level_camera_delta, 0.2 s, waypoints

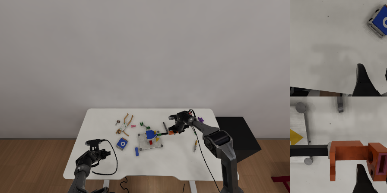R 220 897 443, -1 100 0, 99 1 16, 29. L -282 834 272, 0 91 41, 99 -7 14, 30. Camera 1019, -1 75 67, 100 2 0

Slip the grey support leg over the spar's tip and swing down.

R500482500501501500501 L500500500500500500501
